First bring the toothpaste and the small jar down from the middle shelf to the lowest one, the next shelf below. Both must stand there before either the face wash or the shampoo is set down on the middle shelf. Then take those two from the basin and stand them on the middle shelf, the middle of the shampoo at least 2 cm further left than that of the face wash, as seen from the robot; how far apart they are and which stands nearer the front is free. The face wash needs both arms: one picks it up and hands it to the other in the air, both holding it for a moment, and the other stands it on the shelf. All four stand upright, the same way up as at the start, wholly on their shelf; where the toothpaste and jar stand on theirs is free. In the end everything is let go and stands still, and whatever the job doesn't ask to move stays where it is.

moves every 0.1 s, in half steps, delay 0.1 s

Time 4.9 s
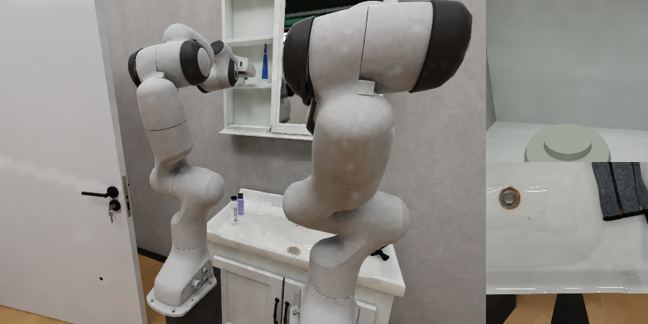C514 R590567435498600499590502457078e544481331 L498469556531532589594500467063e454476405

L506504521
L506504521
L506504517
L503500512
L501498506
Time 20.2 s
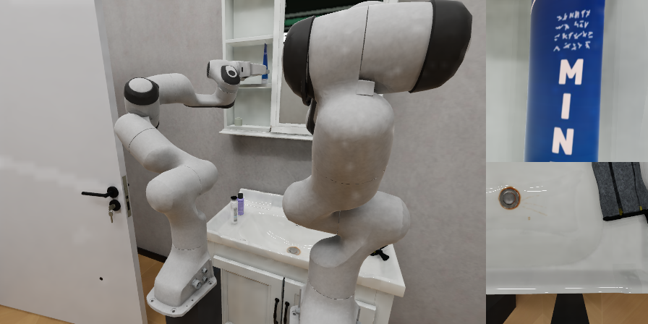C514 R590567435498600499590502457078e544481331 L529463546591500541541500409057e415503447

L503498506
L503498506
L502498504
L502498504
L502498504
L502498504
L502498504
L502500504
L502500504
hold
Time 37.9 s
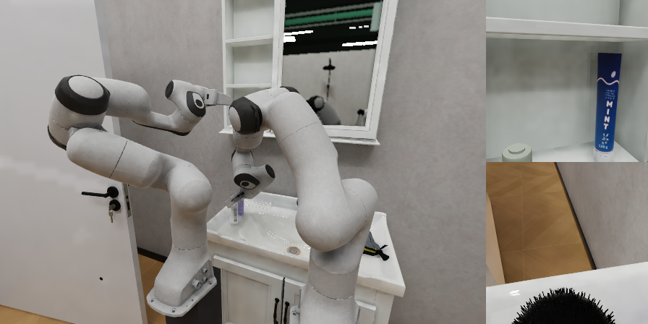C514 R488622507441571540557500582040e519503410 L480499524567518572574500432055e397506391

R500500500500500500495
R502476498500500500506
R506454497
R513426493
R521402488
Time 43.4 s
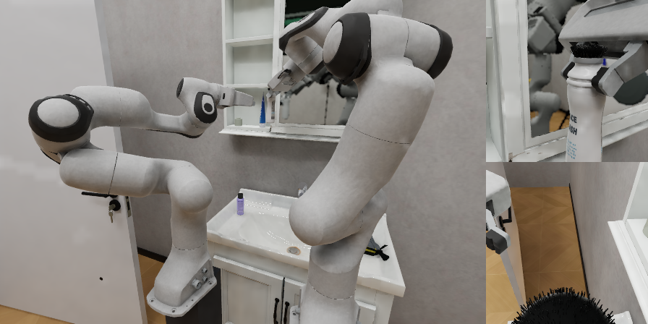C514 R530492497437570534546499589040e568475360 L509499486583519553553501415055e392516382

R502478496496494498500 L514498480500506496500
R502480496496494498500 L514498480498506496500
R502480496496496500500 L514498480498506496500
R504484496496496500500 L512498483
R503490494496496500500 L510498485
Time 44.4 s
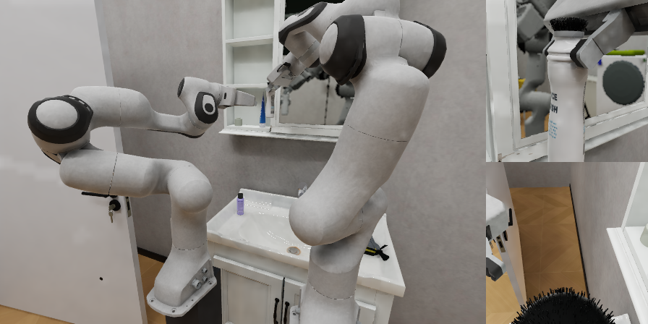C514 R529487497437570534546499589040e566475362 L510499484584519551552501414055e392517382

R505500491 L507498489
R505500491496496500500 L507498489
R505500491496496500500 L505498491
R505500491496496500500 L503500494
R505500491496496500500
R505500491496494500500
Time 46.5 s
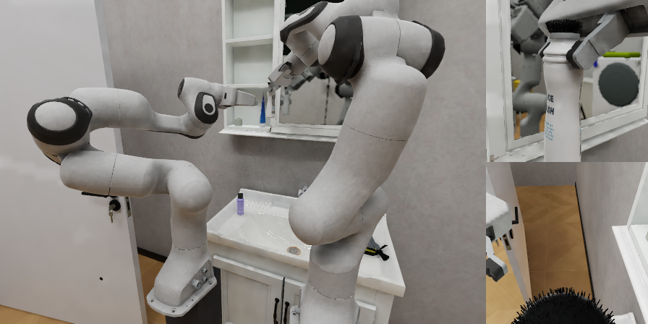C514 R530487497436571531544500590040e566475362 L511499482585518549550499414055e391517384

L524504518504500498506
L550510531508500495506
L552512533508500495505
L569516543508500499500
L572514549510498501500
L570510553510498503500
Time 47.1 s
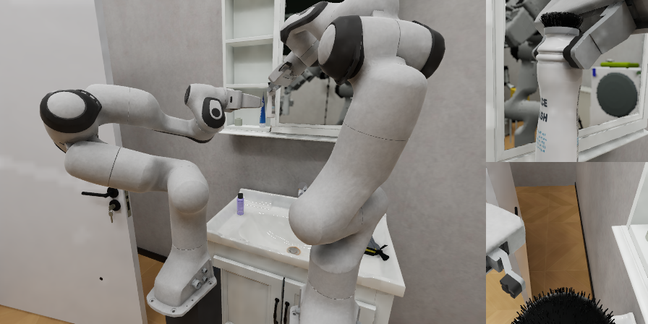C514 R530487497436571531544500590040e566475362 L518501485586512549550497413060e393512393

L566506553511498505500
L549502545511498505500
L540498540509496507500
L534496537509496507500
L530496533509496505500
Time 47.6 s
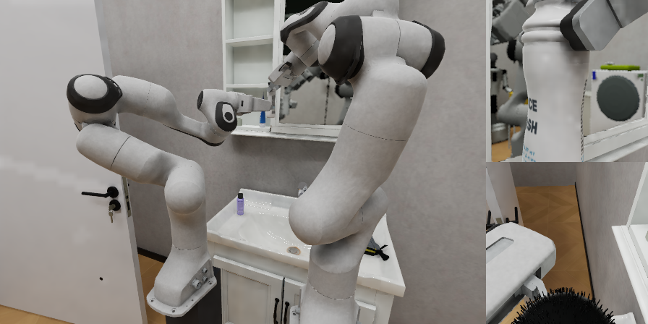C514 R530487497436571531544500590040e566475362 L527503491586511549550498413060e399502406

L527496529509498505500
L527496527507498505500
L527496525507498505500
L525494526509498505500
L527496525509498505500
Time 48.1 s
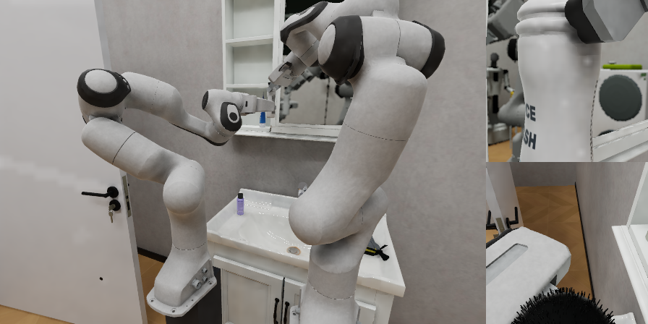C514 R530487497436571531544500590040e566475362 L531504493586511550550498413060e402499410

L520496522509498505500
L516494518509500505500
L512494515509500505500
L507492513509498505500
L507492511509498505500
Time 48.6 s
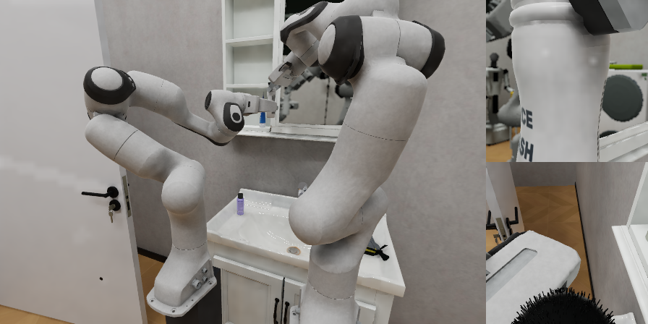C514 R530487497436571531544500590040e566475362 L533504495586511550550498413060e404497413

L507494511509498505500
L507494509509498505500
L507494509509498505500
L507494509507500505500
L507494509507500505500
L507494509507500505500
L507494509507500505500
L507494509507500505500
L507494509507500505500
L507496507504500504500
L504498504
hold
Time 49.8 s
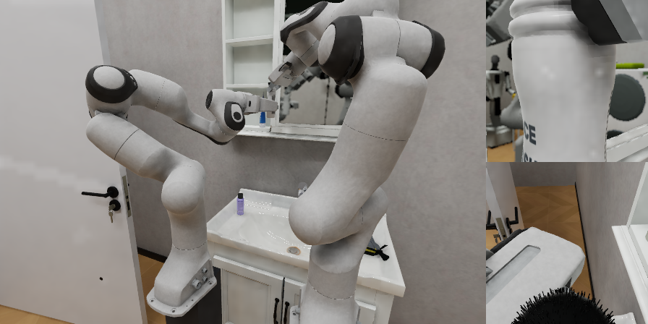C514 R530487497436571531544500590040e566475362 L534503496586511550551501414060e406496413

hold
L500500500502500502495
L500500500502500502495
L500500500502500502493
L500500500502500502493
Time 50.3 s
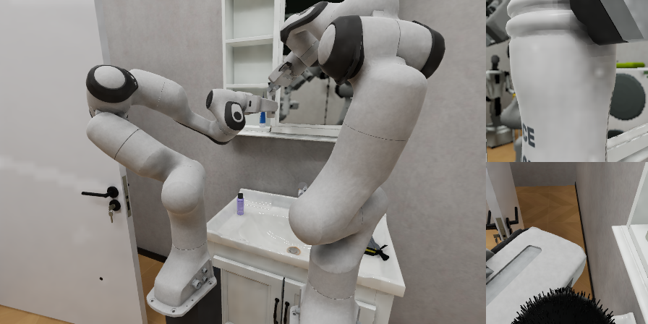C514 R530487497436571531544500590040e566475362 L534503496586511550551501414052e406496413

L500500500502500502493
L500500500500500500493
L500500502500500500493
L498500500500500500495
L498500500500500500493
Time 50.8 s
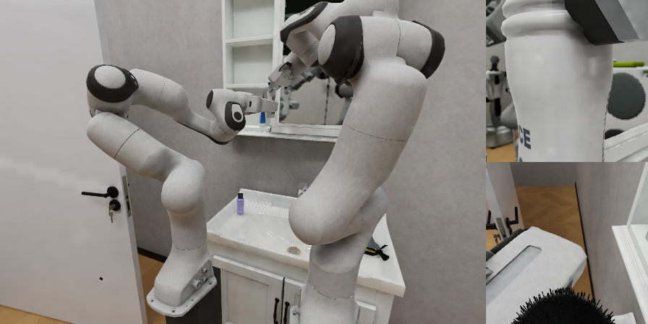C514 R530487497436571531544500590040e566475362 L534503496586511550550502414037e406496413

L498500502500500500495
L498500502500500500495
L498500502500500500506
hold
hold
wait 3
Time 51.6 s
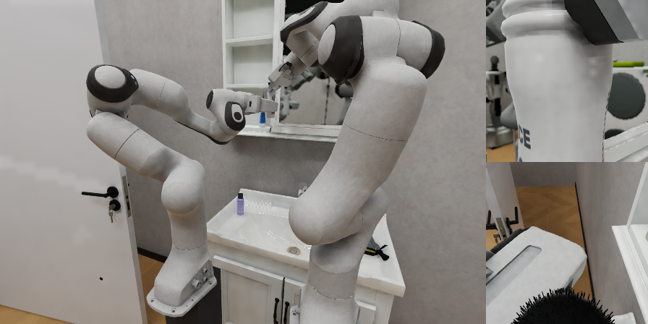C514 R530487497436571531544500590040e566475362 L534503496586511550550502414037e406496413

R500500500500502500526
R500500500500502500526
R500500500500502500517
L502496496
L504496496
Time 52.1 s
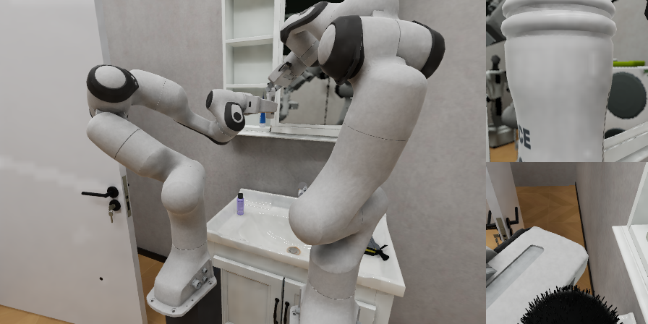C514 R530487497436570531544500590067e566475362 L533504497586511551551502414037e406496414

L504496496
R519478490 L504496496
R538458482 L504496496
R538460482 L504496496
R550448477 L491492507
R556444474 L478488518
R562436473497500494500 L465484530
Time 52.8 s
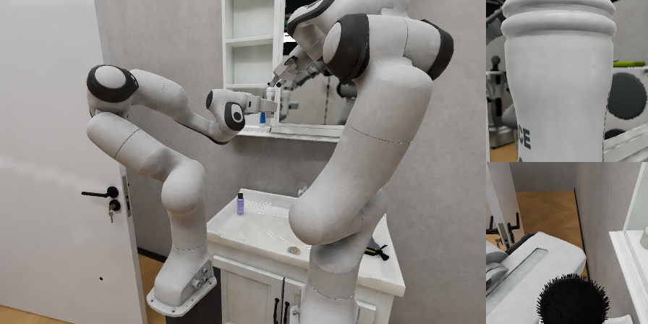C514 R535481494435568532544500590067e568475360 L533503497585511551551502414037e406496414

R562438475497500494500 L454472545
R558444478497502492500 L447458554500498500500
R552452480495502492500 L446448558
R535470490495502490500 L454438557500496500500
R522484498495502490500 L462432556
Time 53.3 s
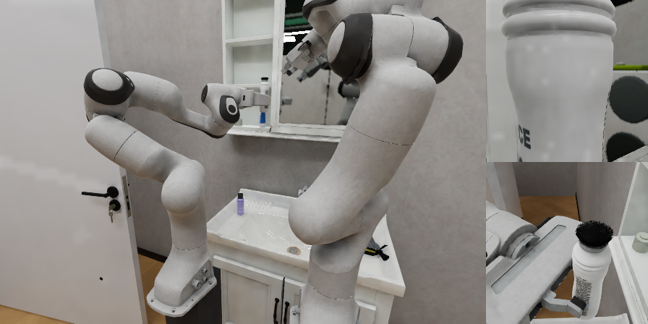C514 R545470488433567532543500590067e570475359 L526496506585510552553501415037e403499414

R512496503495502490500 L468428556500494500500
R509502505495502490500 L474426555500494500500
R509504507495502490500 L478426557498492500500
R509504507495504490500 L482426558496492500500
R509502507495504492500 L486424560496492500500
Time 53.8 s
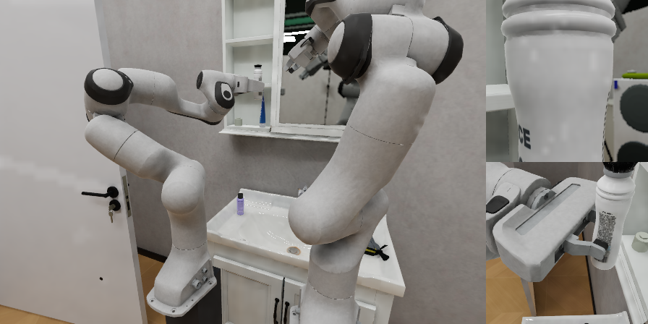C514 R546468488434568532543500590067e570475359 L520482516583509556556502417037e404498414

R509502505497502492500 L488422562494492499500
R509502505497502494500 L490422561494492499500
R508502503497502494500 L497424569494494497500
R508502503497502494500 L504428574494494497500
R506502503497502494500 L508436574492494497500
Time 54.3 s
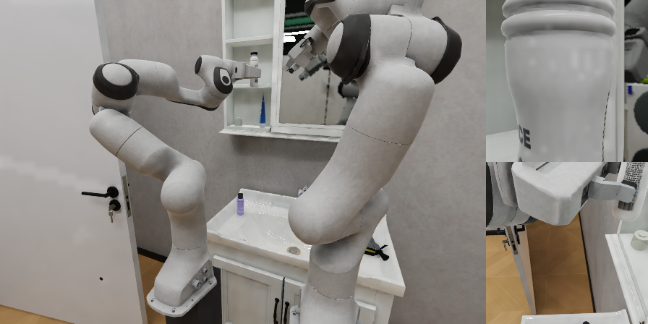C514 R546468488434568532544500590067e570475359 L516468527580508560560503420037e409494416

R506502503497502494500 L526456578492496497500
R506502503497502494500 L543472582494496499500
R506502503497502494500 L548486573494498499500
R506502503497502494500 L552494569
R506500503497502494500 L547496559
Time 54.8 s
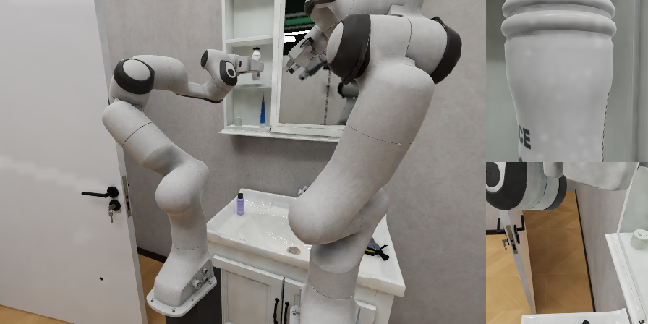C514 R546468488435569531544500590067e569475360 L521461541578509561561501421037e418490426

R502500504 L538498552
L531498545
L524498538
L517498526
L512500521
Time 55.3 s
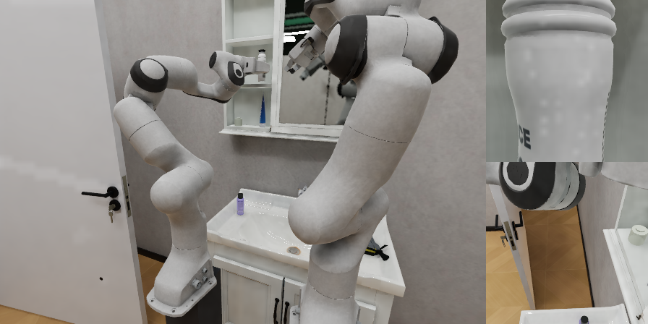C514 R547468488436570531544500590067e569475360 L527462548578510561562501421037e424489433

L510504517
L510508517
L512510517
L512512517
L512508515
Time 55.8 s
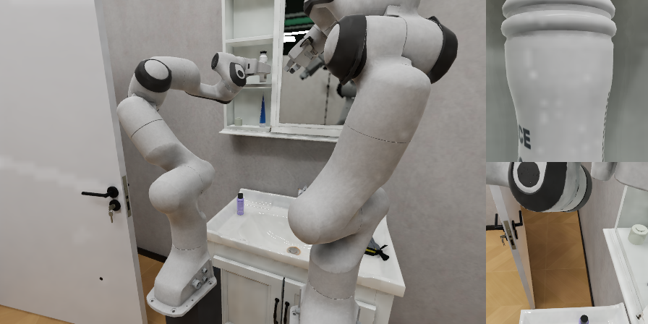C514 R547468488437571531545500590067e569475360 L529463551578510561562501421037e426489435

L507504511
L505500508
L503498506
L503498506
L503498506
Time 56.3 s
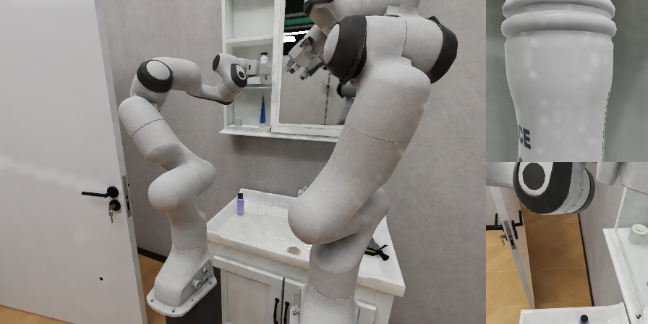C514 R547468488437571531545500590067e569475360 L530464552579511561561500421037e426490437

L502498504
hold
hold
hold
L500498502502498496525
L500500502502498498525
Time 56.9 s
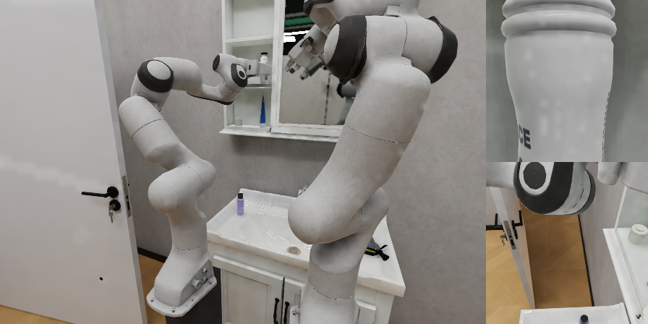C514 R547468488437571531545500590067e569475360 L530464552579510561561500421041e427489437

L500502502500498498516
L500504502
L500506502
L500506502
L500506502
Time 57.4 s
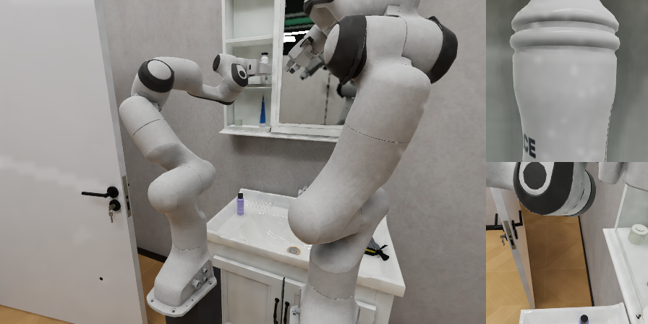C514 R547468488437571531545500590067e569475360 L530463552578509562562500422060e426489435

L500506500
L480504484
L458502466
L436500448
L420502432
L415506422
L437510434496506500500
L441526432494508503500
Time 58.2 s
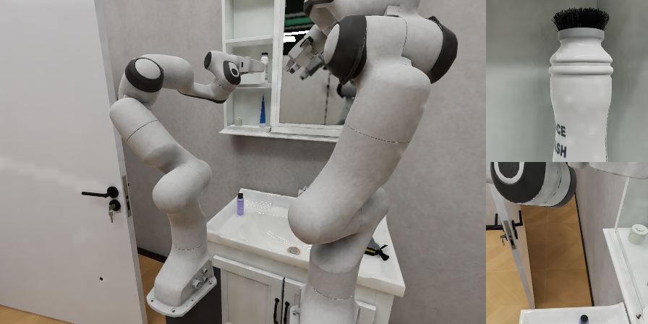C514 R547468488437571531545500590067e569475360 L519460546576507565565501424060e420490428

L442538428492508503500
L433548421492508505500
L446540431494506505500
L457558438495506507500
L468578447493506509500
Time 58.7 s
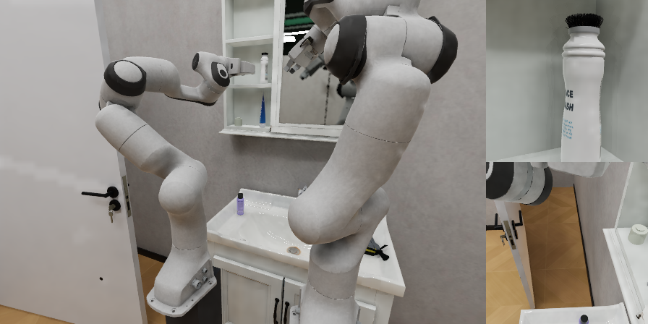C514 R547468488437571531545500590067e569475360 L507465538576509564565500424060e410493419

L473598451493506509500
L479580456495506509500
L480582460497506508500
L480588464497504508500
L478600466497504508500
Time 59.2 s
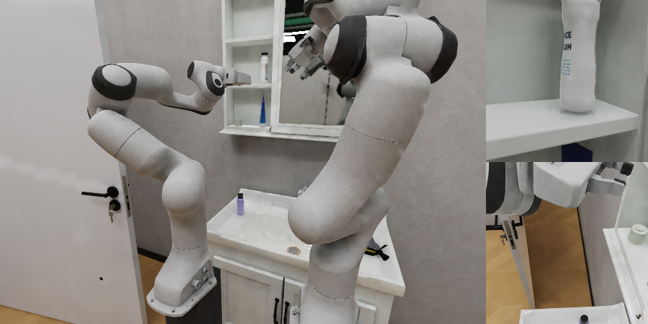C514 R547468488437571531545500590067e569475360 L504478535576514563564499423060e406497415

L481582470499502506500
L481582468499502506500
L481586468499502506500
L479596468499502506500
L481578470
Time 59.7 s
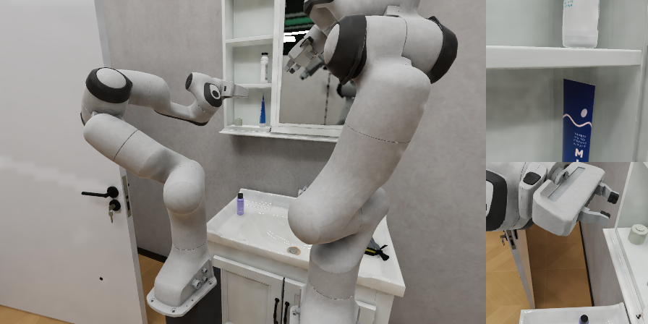C514 R547468488437571531545500590067e569475360 L501495533575520562564499423060e402500412

L481580468498502504500
L481582468499502506500
L479594468499502506500
L483576470
L483578468500502504500
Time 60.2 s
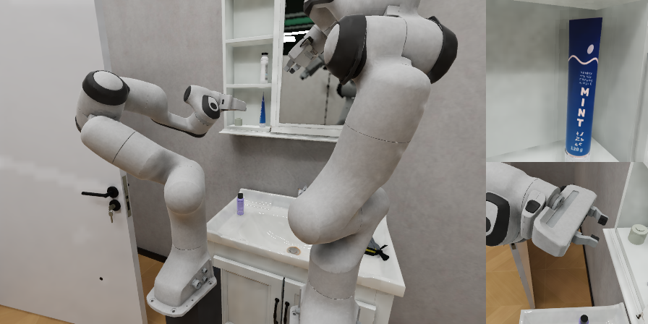C514 R547468488437571531545500590067e569475360 L498509532574524562565498424060e400502411

L482580466498502504500
L480590466499502506500
L484572467
L484574467500502504500
L484578467500502504500
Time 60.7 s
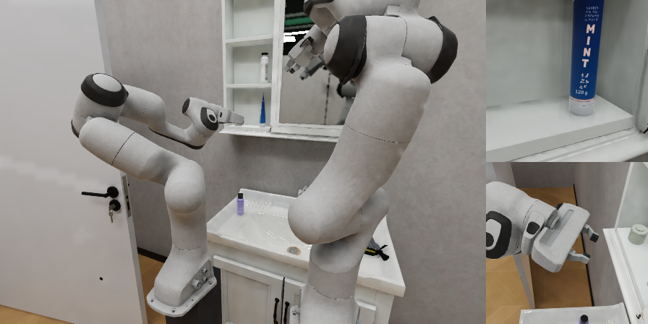C514 R547468488437571531545500590067e569475360 L496523531573529562565499424060e398504411

L483588468498502504500
L487570469
L487572469498502504500
L487574469
L485586469498502504500
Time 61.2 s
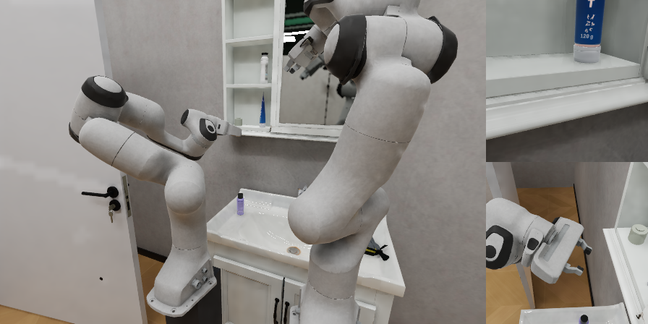C514 R547468488437571531545500590067e569475360 L493538529571533562566499425060e396506411

L491568471
L495568472500504502500
L497572474500504504500
L497584474498504504500
L499566476
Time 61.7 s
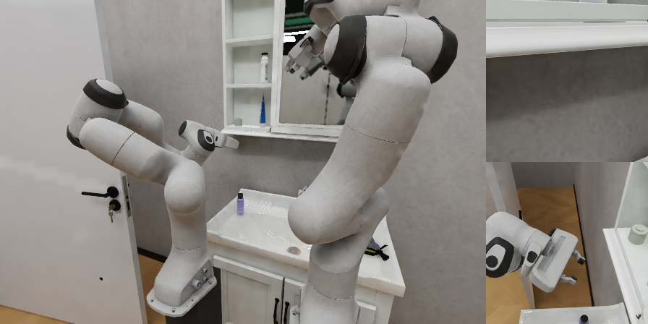C514 R547468488437571531545500590067e569475360 L488555527569538561567499426060e394508413

L501568476498504504500
L500572478498504504500
L498584478497504506500
L502568480496502504500
L504568481497502506500
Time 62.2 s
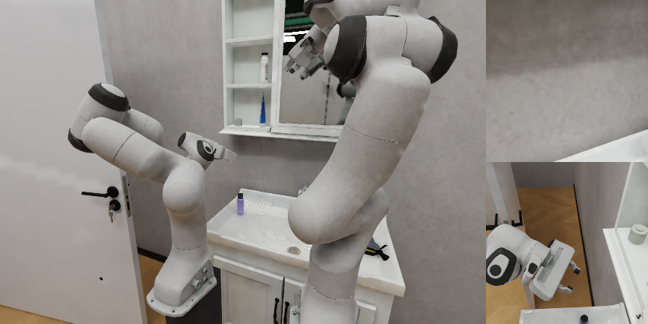C514 R547468488437571531545500590067e569475360 L486569525568543560567499425060e393511417

L504574481495502509500
L502586482493504511500
L504568483495504511500
L504570485495504511500
L505574487493502513500
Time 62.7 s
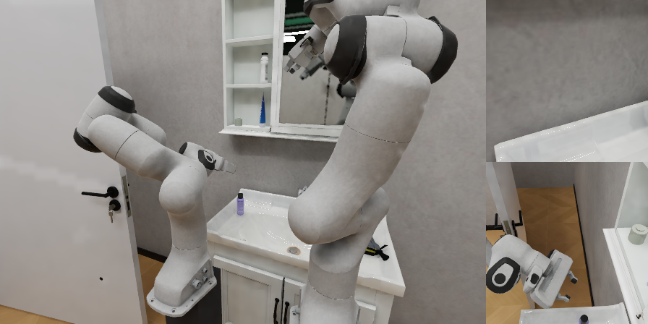C514 R547468488437571531545500590067e569475360 L485584524565550557567498426060e395512425

L505586489492502515500
L505566493493502511500
L508568495491502513500
L506568497491502513500
L506570497489502513500
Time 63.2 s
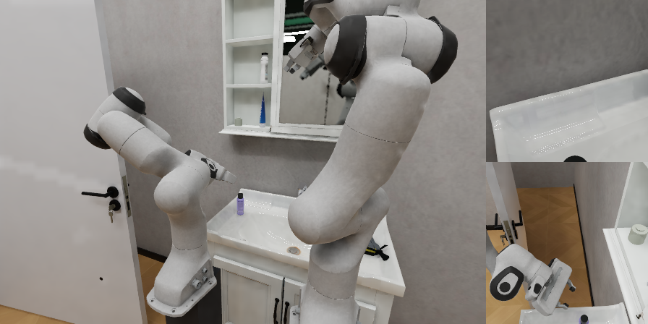C514 R547468488437571531545500590067e569475360 L485598523561558554567499425060e398511433

L506564497489502511500
L508546497493502509500
L506536495495502507500
L506530495495502507500
L505528493494500505500
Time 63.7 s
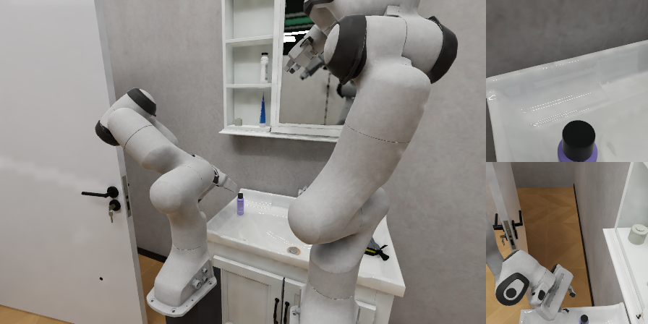C514 R547468488437571531545500590067e569475360 L485608523557564551566500425060e403511441

L505526493
L507524493496500502500
L507522493496502502500
L507522493
L508518495496502502500
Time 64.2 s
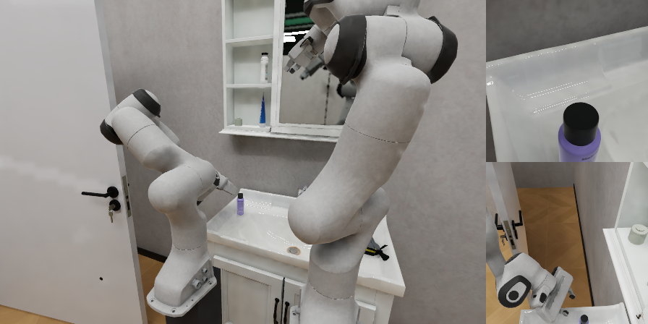C514 R547468488437571531545500590067e569475360 L485613523555567549566500425060e405511444

L508514495e509500513
L510508495
L509504493
L509500493
L507500491
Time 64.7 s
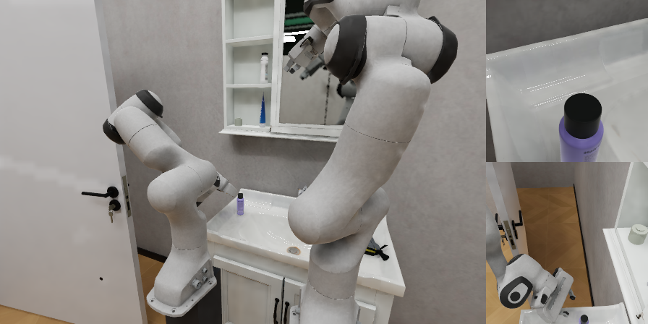C514 R547468488437571531545500590067e569475360 L484615523554569548566501425060e406511446

L507500491
L509500491
L509498491
L509498493
L509498493
L509498491
L511498491
L511498491
L526516501
L543532511
L559546522
L567550525
L565550525497498492500
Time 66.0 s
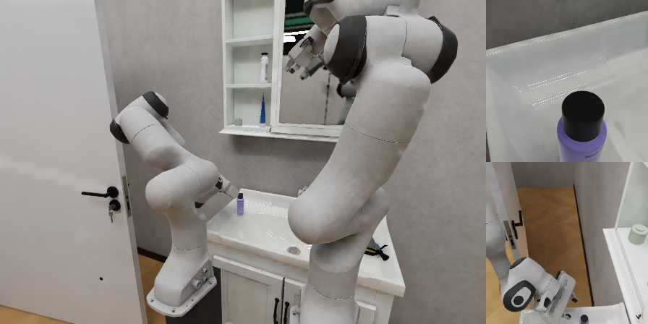C514 R547468488437571531545500590067e569475360 L488619525553570548565503424060e410513451

L555546522497498492500
L542538516497498492500
L532532513499498492500
L527528511499498492500
L525526507499498492500
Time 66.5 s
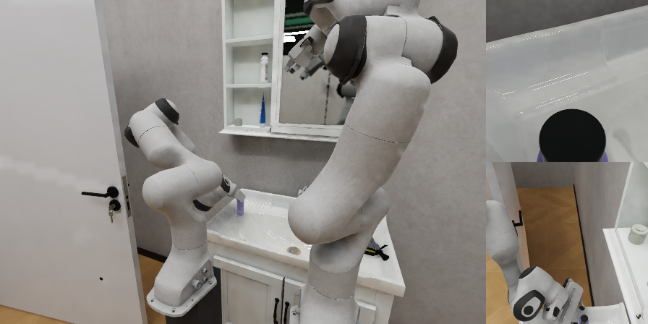C514 R547468488437571531545500590067e569475360 L495625529553570548565502424060e416518461

L525524507499498492500
L525524505499498494500
L525522505499500494500
L525522505497500494500
L522518502497500494500
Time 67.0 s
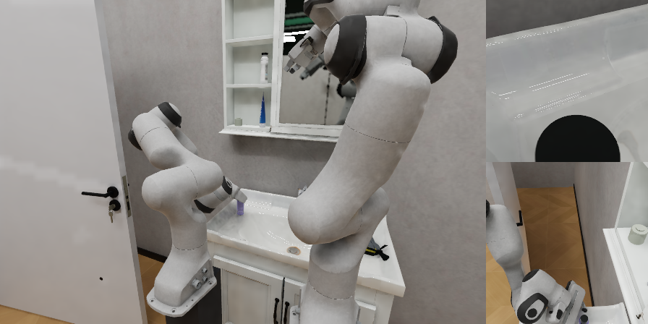C514 R547468488437571531545500590067e569475360 L497627532553570548566502425060e417521464

L518516498499500494500
L516512496
L514510495
L512510495
L512508495
